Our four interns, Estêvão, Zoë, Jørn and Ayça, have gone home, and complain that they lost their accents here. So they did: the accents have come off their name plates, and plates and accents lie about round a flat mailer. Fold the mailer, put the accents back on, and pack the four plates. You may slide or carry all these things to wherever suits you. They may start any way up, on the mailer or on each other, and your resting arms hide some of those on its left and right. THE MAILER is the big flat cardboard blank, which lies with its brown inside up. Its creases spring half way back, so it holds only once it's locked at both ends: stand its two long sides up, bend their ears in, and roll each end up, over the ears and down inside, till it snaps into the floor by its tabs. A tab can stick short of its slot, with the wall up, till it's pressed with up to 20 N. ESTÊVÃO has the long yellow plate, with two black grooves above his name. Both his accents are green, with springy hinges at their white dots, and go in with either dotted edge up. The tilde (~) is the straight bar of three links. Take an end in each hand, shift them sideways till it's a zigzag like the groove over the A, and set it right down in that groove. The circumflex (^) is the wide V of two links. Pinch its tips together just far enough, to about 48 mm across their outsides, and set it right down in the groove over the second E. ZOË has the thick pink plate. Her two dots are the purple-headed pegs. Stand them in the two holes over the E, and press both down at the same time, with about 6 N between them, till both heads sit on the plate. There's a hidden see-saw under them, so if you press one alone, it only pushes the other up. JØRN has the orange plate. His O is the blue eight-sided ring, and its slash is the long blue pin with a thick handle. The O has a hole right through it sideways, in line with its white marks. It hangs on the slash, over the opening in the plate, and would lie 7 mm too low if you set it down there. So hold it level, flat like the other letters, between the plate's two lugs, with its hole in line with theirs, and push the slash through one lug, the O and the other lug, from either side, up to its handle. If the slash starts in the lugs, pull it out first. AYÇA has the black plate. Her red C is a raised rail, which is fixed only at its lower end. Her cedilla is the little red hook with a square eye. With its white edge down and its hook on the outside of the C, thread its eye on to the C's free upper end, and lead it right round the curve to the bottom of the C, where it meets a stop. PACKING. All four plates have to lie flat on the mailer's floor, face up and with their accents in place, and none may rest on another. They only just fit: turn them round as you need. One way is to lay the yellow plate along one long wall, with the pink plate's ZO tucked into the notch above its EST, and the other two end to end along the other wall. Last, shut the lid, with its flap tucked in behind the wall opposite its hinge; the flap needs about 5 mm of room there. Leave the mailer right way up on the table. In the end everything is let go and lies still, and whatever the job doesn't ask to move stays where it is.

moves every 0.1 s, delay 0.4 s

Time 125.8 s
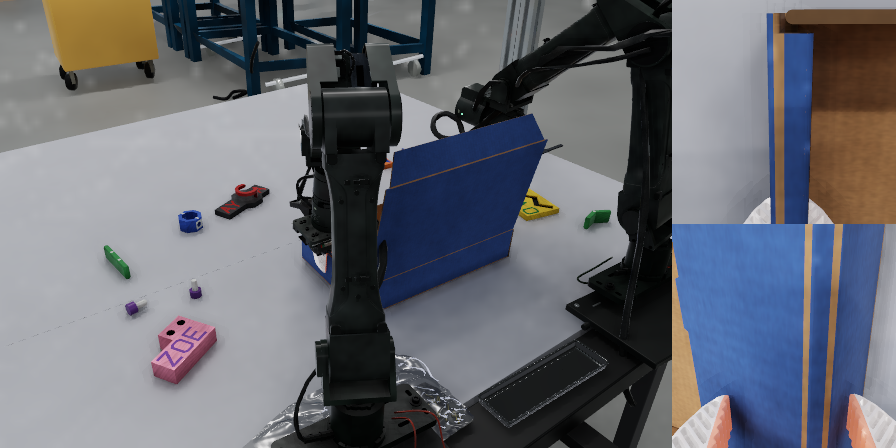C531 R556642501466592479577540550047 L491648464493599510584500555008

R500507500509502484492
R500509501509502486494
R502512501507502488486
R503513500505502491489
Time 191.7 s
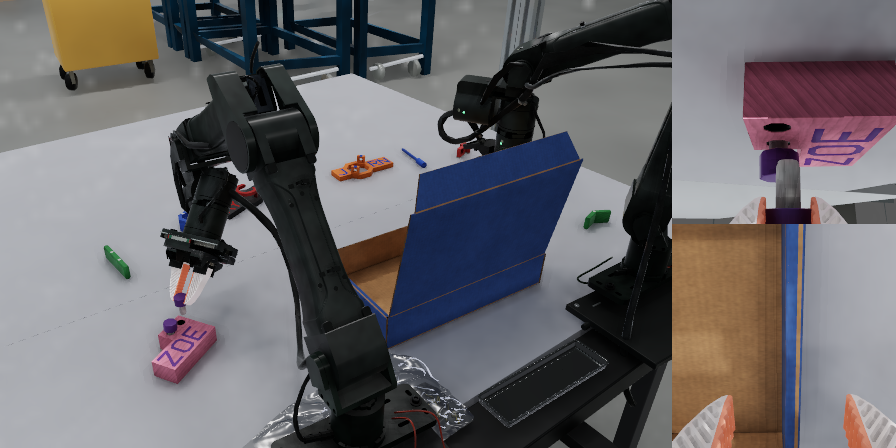C531 R569629483500600503585499553045 L439639429475572436592498462018

L496502499
L496504499498500502490
L496505498
L496506499
L496505499
L496503498
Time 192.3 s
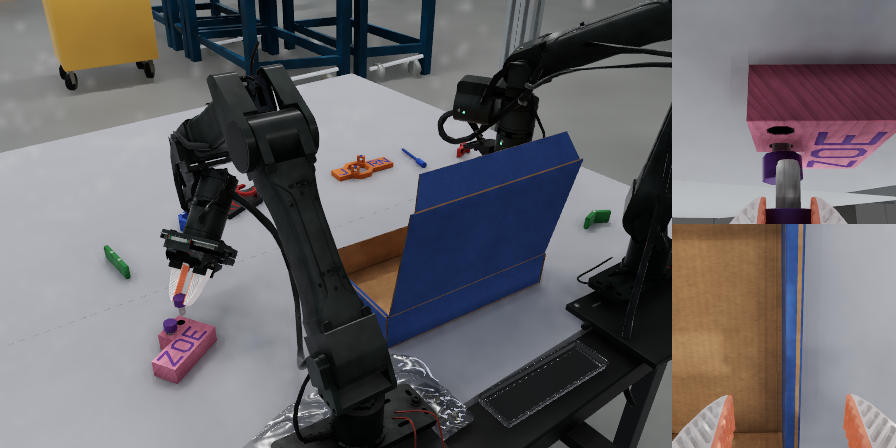C531 R569629483500600503585499553045 L439639429474572436592499462018

L496501498
L496500498
L496500499
L496500498
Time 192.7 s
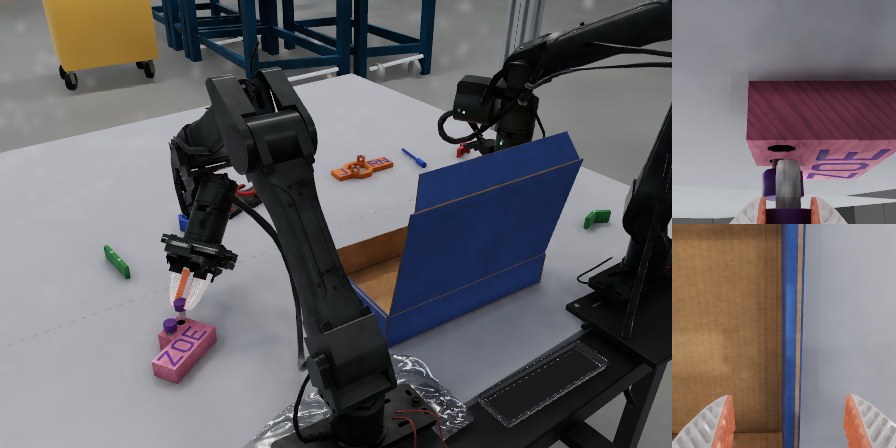C531 R569629483500600503585499553045 L438641429474572436593499462018

L496500498
L496499499
L496499499
L496499499
L496499499
L496499499
L496499499
L497499499
L498499500
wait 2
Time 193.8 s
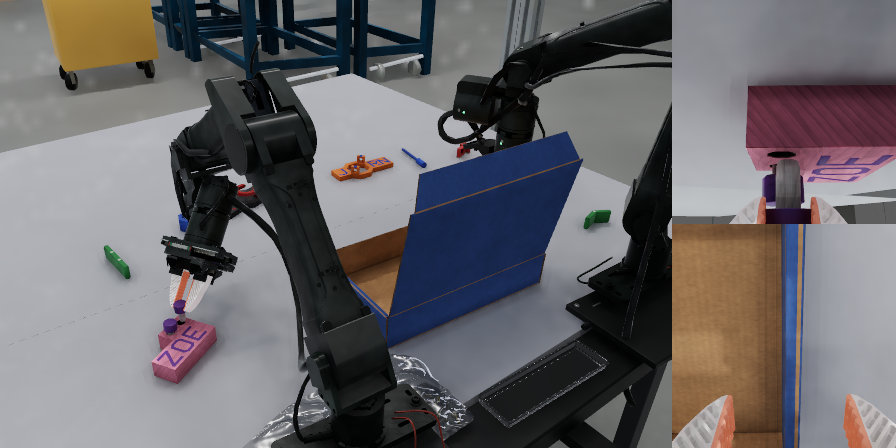C531 R569629483500600503585499553045 L438642429474571435592499462018

L499500500
hold
hold
hold
